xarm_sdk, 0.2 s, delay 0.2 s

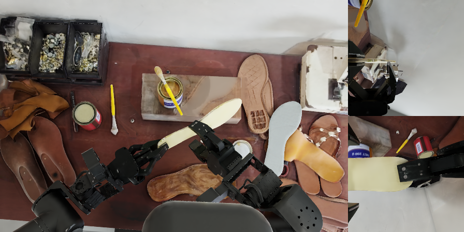R 334 2 217, 61 73 -30, 37 6 93, 81. L 296 75 222, 59 -81 5, -77 -54 34, 5. Camera 153 36 1114, 24 2 -97, 7 -100 0
right.set_servo_cartesian([333.6, 2.5, 216.5, 107.7, -13.6, 135.9])
right.set_gripper_position(638)
left.set_servo_cartesian([295.9, 75.3, 222.1, 81.9, -69.8, 43.6])
left.set_gripper_position(39)

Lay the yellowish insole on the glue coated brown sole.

right.set_servo_cartesian([334.6, 2.4, 216.4, 108.2, -13.3, 135.3])
right.set_gripper_position(309)
left.set_servo_cartesian([295.9, 75.4, 221.7, 81.8, -69.9, 43.7])
left.set_gripper_position(0)
